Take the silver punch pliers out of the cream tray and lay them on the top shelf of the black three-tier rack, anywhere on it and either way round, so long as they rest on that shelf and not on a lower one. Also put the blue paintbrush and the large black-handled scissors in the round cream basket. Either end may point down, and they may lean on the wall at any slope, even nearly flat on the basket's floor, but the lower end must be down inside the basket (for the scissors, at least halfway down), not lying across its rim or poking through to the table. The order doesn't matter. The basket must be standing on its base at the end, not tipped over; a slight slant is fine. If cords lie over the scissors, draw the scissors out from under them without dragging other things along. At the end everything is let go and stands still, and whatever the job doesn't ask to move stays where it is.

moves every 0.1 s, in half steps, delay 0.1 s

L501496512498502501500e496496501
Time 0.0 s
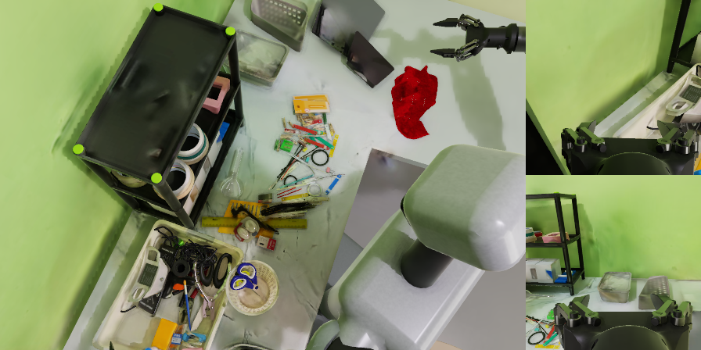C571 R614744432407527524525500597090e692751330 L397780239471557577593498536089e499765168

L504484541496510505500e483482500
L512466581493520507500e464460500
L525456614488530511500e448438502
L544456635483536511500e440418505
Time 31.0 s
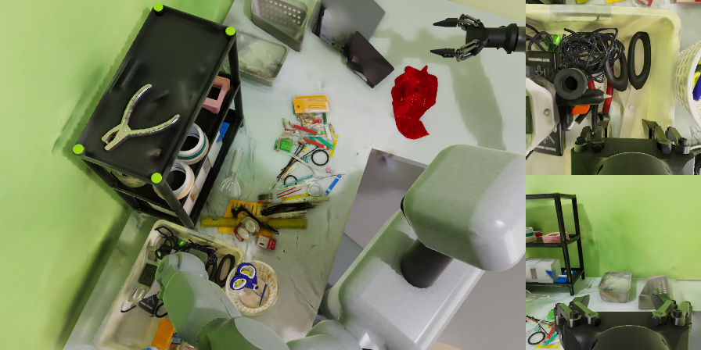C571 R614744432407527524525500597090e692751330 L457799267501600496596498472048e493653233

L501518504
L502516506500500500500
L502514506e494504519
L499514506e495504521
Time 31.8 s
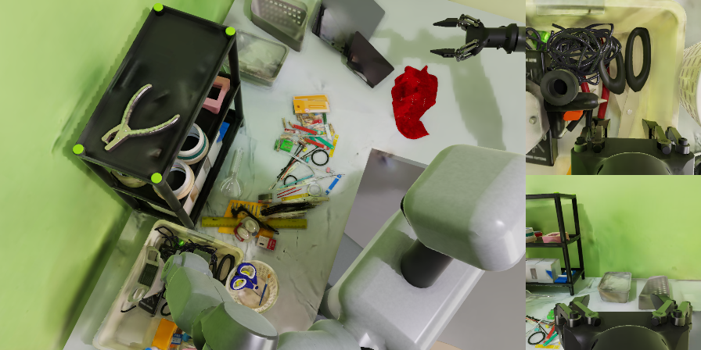C571 R614744432407527524525500597090e692751330 L459806267501600494596497471048e489655238

L495498506
L495498506
L495498506
L495498506
L495498506
L496498505
hold
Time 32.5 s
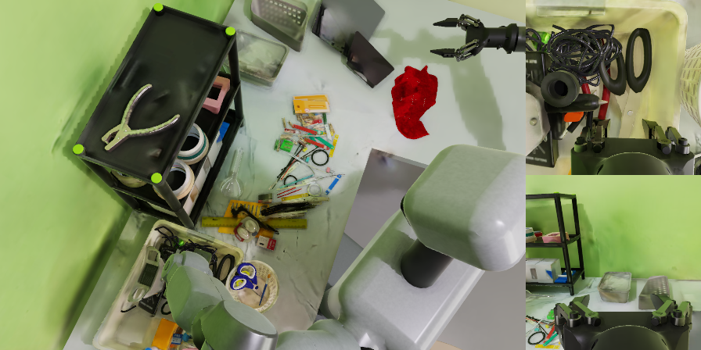C571 R614744432407527524525500597090e692751330 L458805268501600495596498471048e489655238

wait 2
L501504502502502499500
L502510503
L501512502499502498500
L503512501498504497500
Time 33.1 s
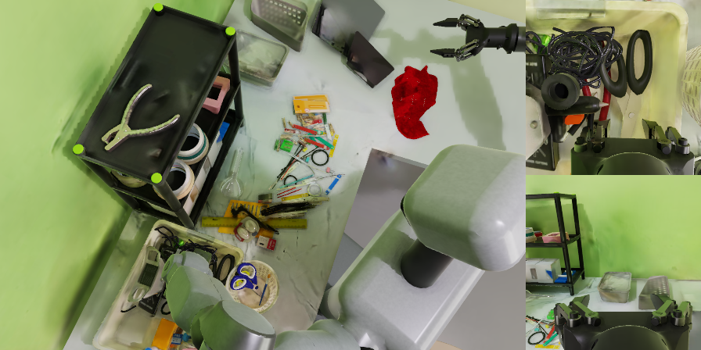C571 R614744432407527524525500597090e692751330 L458807268501600495595497470048e488656239

L503514501
L503510501
L503512501499502498500
L502514503499504498500
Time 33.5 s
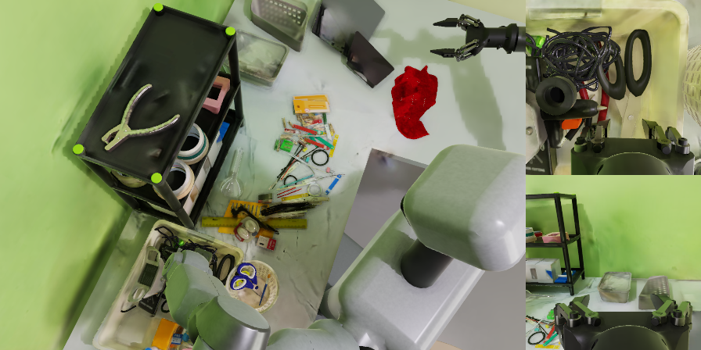C571 R614744432407527524525500597090e692751330 L459809269502600495595496469048e486657240

L501512502
L502510499
L502514499
L502512499
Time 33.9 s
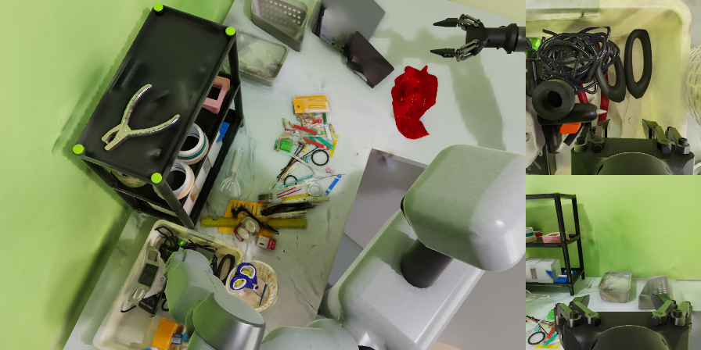C571 R614744432407527524525500597090e692751330 L459811269502600494594496467048e485658242

L503512498
L502514499
L503512501
L503512501
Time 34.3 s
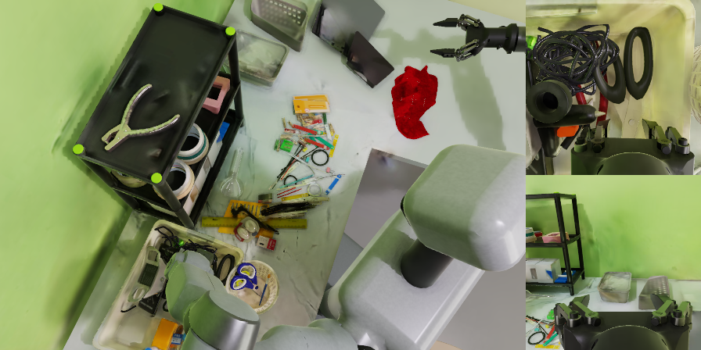C571 R614744432407527524525500597090e692751330 L459813269502600494594496467048e483660242

L502514499
L503512498
L502512499
L502514499
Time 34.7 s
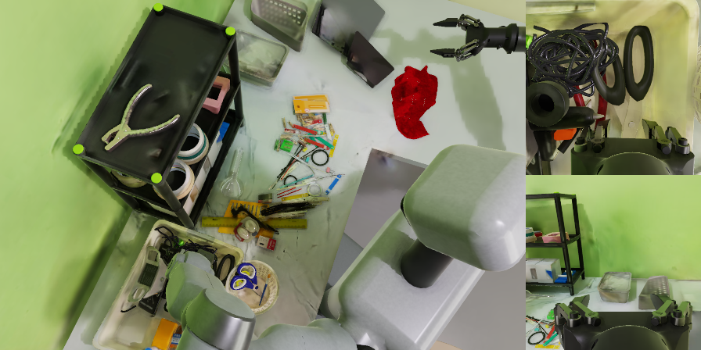C571 R614744432407527524525500597090e692751330 L459816269502600494594496467048e481661243

L502512499
L502506499
L500500500
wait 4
L502500499500500500460
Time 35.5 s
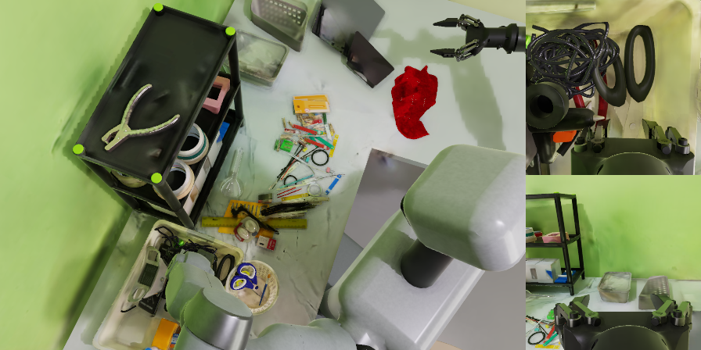C571 R614744432407527524525500597090e692751330 L459816269502600494594496467048e481662243

L501500497500500500460
L499500498500500500462
L500500500500500500462
L502500499500500500462
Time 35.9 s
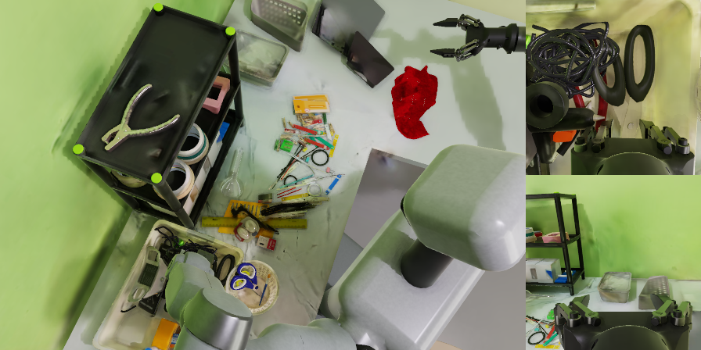C571 R614744432407527524525500597090e692751330 L459816269503600494594496467040e481662244

hold
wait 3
L501486494484500501490
L500474490470500501490
L497466495467500501490
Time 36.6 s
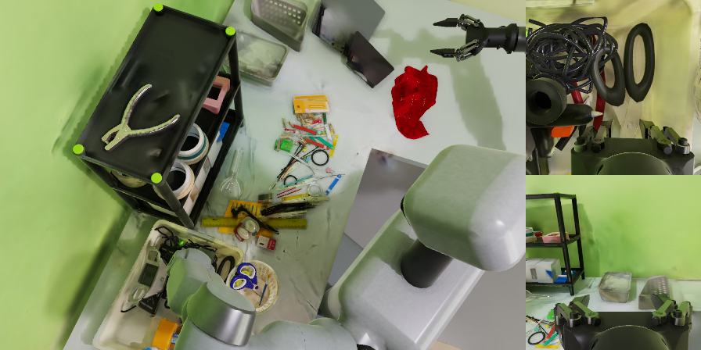C571 R614744432407527524525500597090e692751330 L459814267502599486595494468040e482661247

L499464491466498499490
L498460489470498501490
L498458489475498503490
L497446492491498501490
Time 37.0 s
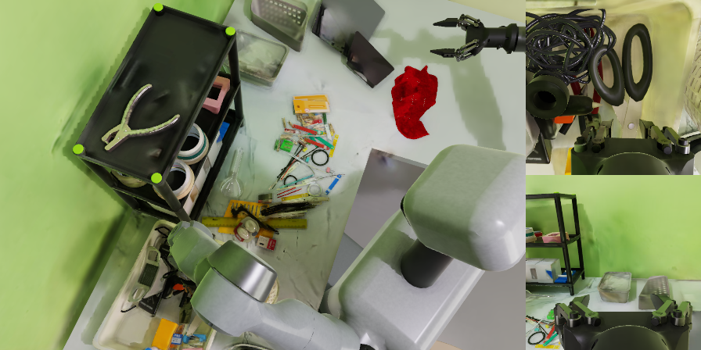C571 R614744432407527524525500597090e692751330 L459805263502592461595486473039e490658259

L493436497504500499490
L487418502523502499474e538450396
L483408507535502498493e543450357
L500500500500500500500
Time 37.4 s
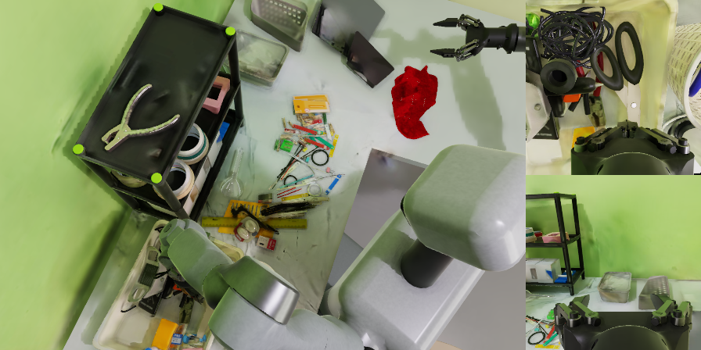C571 R614744432407527524525500597090e692751330 L457789263503596474595489470000e496652251

L500500500500500500500
L508490504507504495500
L488478503507498503500
hold
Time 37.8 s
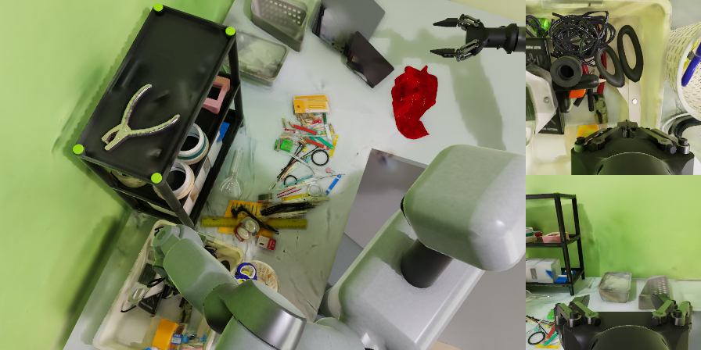C571 R614744432407527524525500597090e692751330 L457789263503596474595489470000e497651245

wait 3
L507522503501492497540
L511542502499484496540
L512544499497484495540
L506524501498492497521
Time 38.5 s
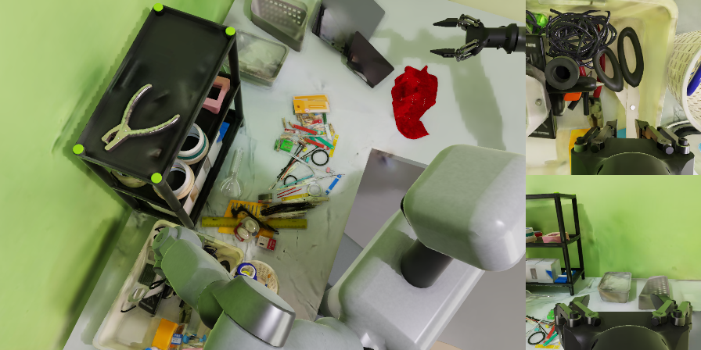C571 R614744432407527524525500597090e692751330 L459795263508596473597486478040e493653247

L504518502499494498508
L504522502499492498500e493508524
L506522501499492498500e494510526
L501516497499494498500
